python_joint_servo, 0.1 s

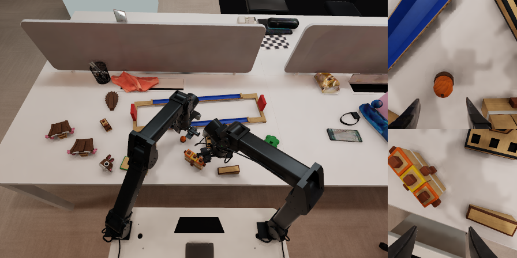R joints 42 98 84 -63 -2 27, 264 -56 125, 13 18 -98, 27 -95 -14, 53. L joints -28 138 132 -83 -1 5, 408 74 63, 0 1 -100, -56 -83 0, 51. Camera -93 41 915, 53 -2 -85, 0 -100 2
right.servo_j([0.736, 1.717, 1.474, -1.103, -0.033, 0.471])
right.gripper.move(0.053)
left.servo_j([-0.484, 2.414, 2.304, -1.443, -0.022, 0.084])
left.gripper.move(0.051)

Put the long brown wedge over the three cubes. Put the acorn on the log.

right.servo_j([0.720, 1.701, 1.469, -1.134, -0.029, 0.649])
right.gripper.move(0.054)
left.servo_j([-0.484, 2.413, 2.303, -1.443, -0.022, 0.084])
